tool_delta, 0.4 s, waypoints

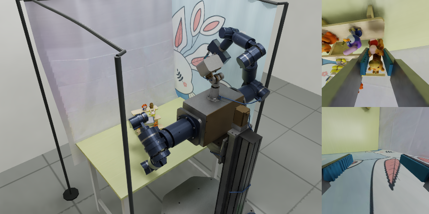R 336 854 1787, -36 84 41, -54 -55 63, 92. L -149 1236 1575, -17 73 66, -97 0 -25, 24. Camera 1345, 0 56 83, 100 0 0

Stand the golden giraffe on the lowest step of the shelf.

R500500500500500500499 L504501505499499500476
